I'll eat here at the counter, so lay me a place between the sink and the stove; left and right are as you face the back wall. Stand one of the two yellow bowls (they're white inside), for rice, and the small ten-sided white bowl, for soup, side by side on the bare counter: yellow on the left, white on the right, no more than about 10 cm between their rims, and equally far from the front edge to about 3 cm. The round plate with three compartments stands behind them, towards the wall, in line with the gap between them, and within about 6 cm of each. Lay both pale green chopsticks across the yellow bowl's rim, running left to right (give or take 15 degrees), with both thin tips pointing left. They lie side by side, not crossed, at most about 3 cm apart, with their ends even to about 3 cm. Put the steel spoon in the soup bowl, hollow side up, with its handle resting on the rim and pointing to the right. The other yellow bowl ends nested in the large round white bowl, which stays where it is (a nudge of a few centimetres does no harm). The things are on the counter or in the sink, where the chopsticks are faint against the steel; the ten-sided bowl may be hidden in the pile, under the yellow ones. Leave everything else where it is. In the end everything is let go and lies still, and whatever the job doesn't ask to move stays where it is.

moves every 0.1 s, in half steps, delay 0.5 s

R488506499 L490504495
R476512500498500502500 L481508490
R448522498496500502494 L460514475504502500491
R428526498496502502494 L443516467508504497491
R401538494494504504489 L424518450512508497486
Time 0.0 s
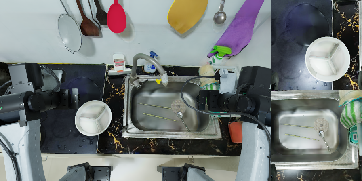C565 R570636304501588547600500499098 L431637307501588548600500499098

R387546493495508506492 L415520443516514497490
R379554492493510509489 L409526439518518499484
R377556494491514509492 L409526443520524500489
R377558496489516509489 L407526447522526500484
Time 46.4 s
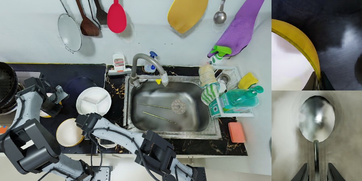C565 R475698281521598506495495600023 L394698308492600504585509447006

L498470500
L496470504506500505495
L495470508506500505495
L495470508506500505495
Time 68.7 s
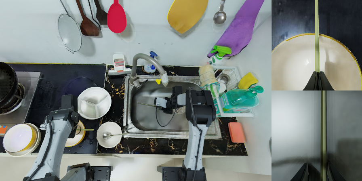C565 R543752336457589515516490598021 L413692285455589500503501600007

R504504500
R502504498
R502504498
R502496498
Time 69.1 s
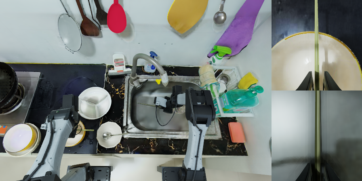C565 R543753337457589516516490598006 L413692285455589500503501600015

R502490498
R502472498
R502456498
R502440500
R501426508
R499424512508498501496
R495432512508498503496
R495448506506498503496
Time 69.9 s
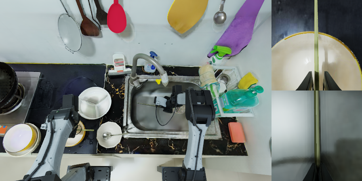C565 R544753337458589515516491598005 L413693285455589500503501600015

R494458502506498503496
R494462504506498503496
R492462503506498503496
R492462505506498505496
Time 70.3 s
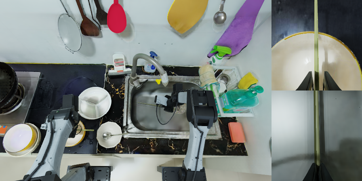C565 R545747337460590515516491598006 L413693285455589500503501600015

R492462505506498505496
R493466507506498505496
R492476503502498506496
R496490496
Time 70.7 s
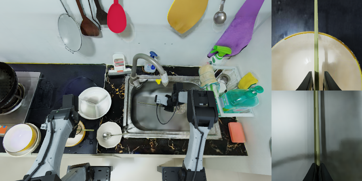C565 R545747337460591515516491598006 L413693285455589500503501600015

R496500496
hold
hold
hold
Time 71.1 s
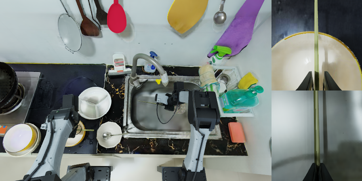C565 R544742338459590517516489598006 L413693285455589500503501600015

hold
hold
R501490494 L499482512506500500500
R501478488502502500496 L498464524510500501500
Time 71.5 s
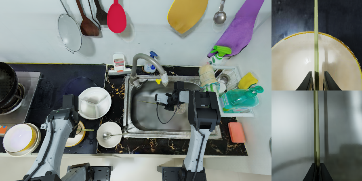C565 R544741338458589516516489598006 L413693285455589500503501600015

R500446476504502502496 L500446528512500501500
R498418472508502501496 L503432532514500501500
R493386464510502503496 L510428519510500501500
R492370452510504505496 L513428511508500501500
R481362443511504507496 L500424496508498499500
R473364442511504507496 L487420483510498499500
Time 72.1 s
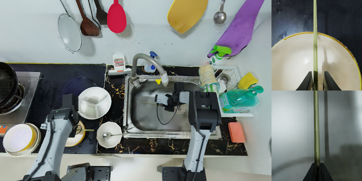C565 R543739334458589516516490598006 L413690286455589502503500600015

R457370437509504507496 L450430458512500495505
R445376436504502506496 L421442438511502491505
R426388434502502506496 L404446428511510487507
R416398437500504504496 L402448428509520485505
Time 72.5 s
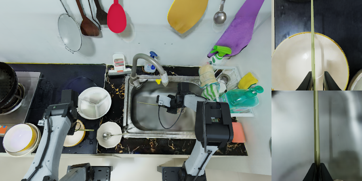C565 R542718326456588521516485598006 L415682286455590500504502600015

R402416436496506502496 L403446440513526485507
R397428442494508500496 L403440448515532487505
R388442451492510497496 L417444463515532491505
R379444464494512497496 L428454474513532491500
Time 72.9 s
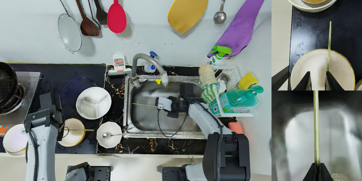C565 R533695315453585524513479597006 L403675275458591499494499600022

R369452475496514496496 L451464488513530493500
R366462479494516497496 L465468495512524497500
R362484483489516493496 L482472505512520499500
R358498488489516491496 L491474511510514503500
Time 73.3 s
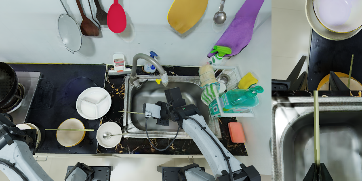C565 R514683300451585518507483598006 L385668261466594502493495600030

R355504488489514493496 L495476510508510503500
R353504488491512493496 L497478510508506503500
R351504488492510495496 L495478508506506503500
R348504486494508495496 L495478508506504503500
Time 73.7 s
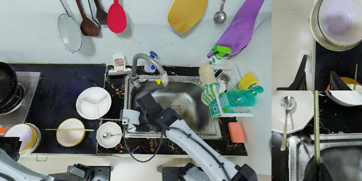C565 R490676292451586514502486599006 L379666257471595507501493600031

R348504486494508497496 L497482506506504503500
R346504485494506497496 L498490504
R363506489494506499496 L500494502
R379508492496506498496 L500496500
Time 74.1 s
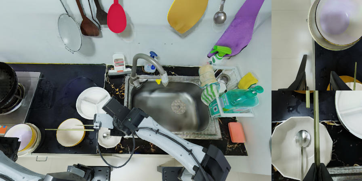C565 R465678286454589507500492600006 L379666258471595509503491600031

R413508497498508498496
R434506501500508502496
R462506507502508502496
R477508510502506500496
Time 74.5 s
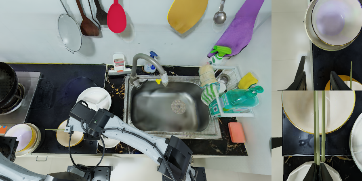C565 R441678281457590501497498600006 L378664259470595512505489599031

R487510511502506498496
R487514509502506498496
R489514509502506498496
R489514509502506498496
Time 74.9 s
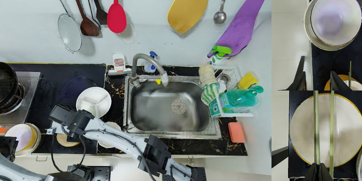C565 R430678279457590499497500600006 L378664259470595512506489599031

R493512509
R496508504
R498502502
R498498502
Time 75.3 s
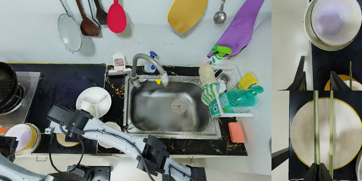C565 R429678279457590499498500600006 L378664259470595512505489599031

hold
hold
hold
hold
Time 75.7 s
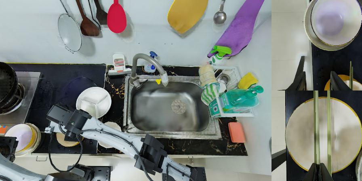C565 R429679280458591500500500600006 L378664259470595512505489599031

R502510500
R504518500
R508536497
R518552495
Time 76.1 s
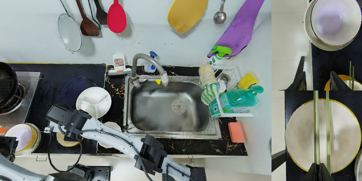C565 R429679280458591501500499600006 L378663259470595513505489599031

R520544494
R518520495
R510496497502502506496
R514492497
R514492497
R514490497
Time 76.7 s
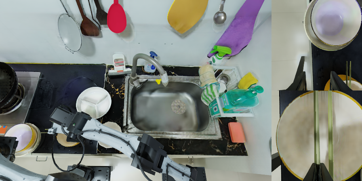C565 R429690280460592500500500600006 L378663259470595513505489599031

R514490497
R512490497
R512490497
R512490497
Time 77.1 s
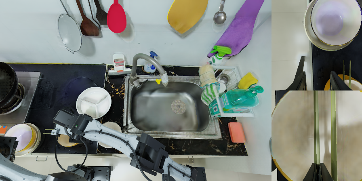C565 R429691280458591501500499600006 L378663259470595513505489599031

R510492497502500500514
R506492500502500500510
R502492500500500502506
R498488500
R498488500
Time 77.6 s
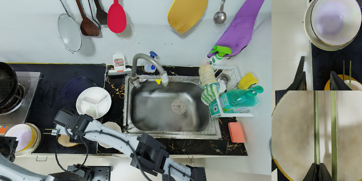C565 R430691280458591501501500600006 L378663259470595513505489599031

R498492500
R498494500
hold
hold
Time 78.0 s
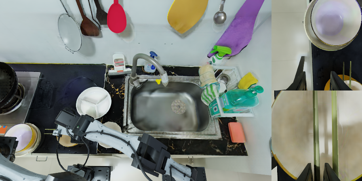C565 R431691280459591501501499600015 L378663259470595513505489599031

hold
hold
hold
hold
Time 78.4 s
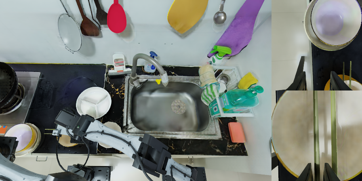C565 R431690280458591502501499600015 L378664259470595513505489599031

hold
R492480505502500504500
R485456507505500510500
R485438509505500512500
R487420509507500511500
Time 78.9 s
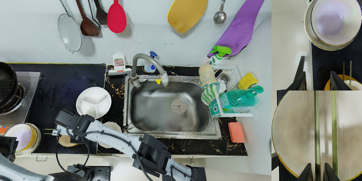C565 R430690280458591501501499600015 L378664259470595513505489599031

R499416506505498508500
R506420503504498506500
R530432502504500498500
R552442504503500492500
R591460509507500483507
R622478514512500477507
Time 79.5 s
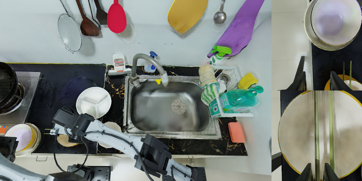C565 R430683280456590502501499600015 L378664259470595513505489599031

R646494516514502471510
R648500518515502467507
R628502518516500471507
R610500519514498475500
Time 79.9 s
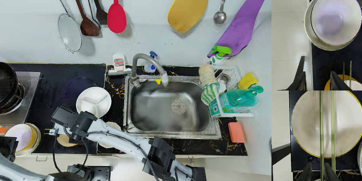C565 R438675278460592501501500600017 L378664259470595513505489599031

R580504515512498479500
R559506515508498481500
R535508511507498485500
R521510510505498490500
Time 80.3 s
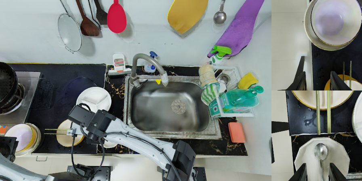C565 R462672279473596505502495600028 L378664259470595513505489599031

R515508509503500492500
R513508509503500494500
R513508509503500494500
R511506509503500494500
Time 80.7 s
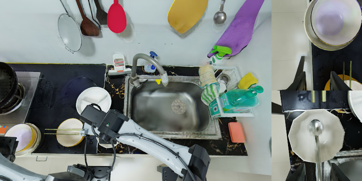C565 R471671279479597508501492600030 L378664259470595513505489599031

R509506507503500494500
R506504505
R502504504
hold
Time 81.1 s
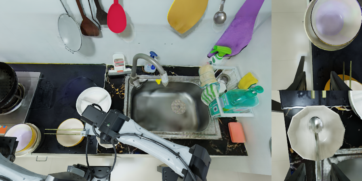C565 R472671279480598509501491600030 L378664259470595513505489599031

hold
hold
hold
hold
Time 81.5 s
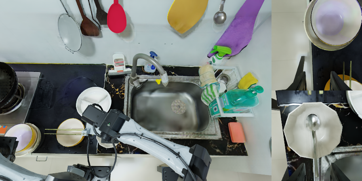C565 R473671281482598511501489599030 L378664259470595513505489599031

hold
hold
hold
hold
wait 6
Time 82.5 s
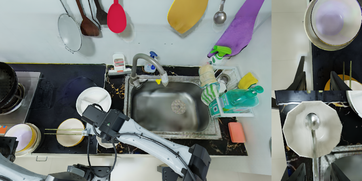C565 R473672281483598511501489599030 L378664259470595513505489599031

hold
hold
hold
hold
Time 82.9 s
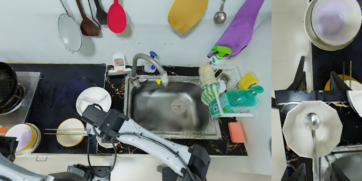C565 R473672281483598511501489599030 L378664259470595513505489599031

hold
hold
hold
hold
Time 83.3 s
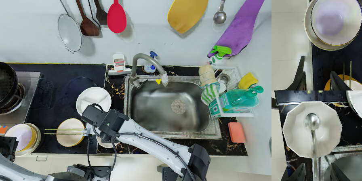C565 R473672281482598511501489599030 L378664259470595513505489599031

hold
